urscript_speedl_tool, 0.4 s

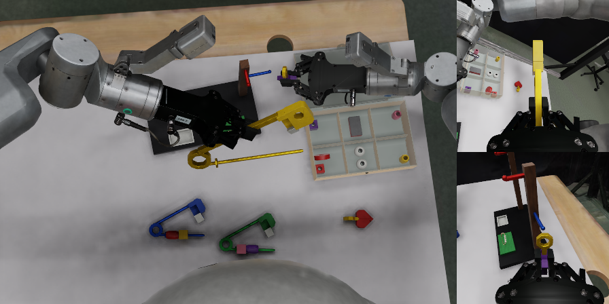R 104 1087 337, -97 24 8, 10 7 99, 8. L 27 887 201, 91 37 -20, 4 -55 -83, 8. Camera 1190, 0 98 19, 100 0 0

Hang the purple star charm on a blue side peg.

speedl(in_tool([-0.006, 0.011, 0.006, -0.01, 0.00, 0.00]), a=5) # right
rq_move(255) # right
speedl(in_tool([0.000, 0.000, 0.000, 0.00, 0.00, 0.00]), a=5) # left
rq_move(255) # left
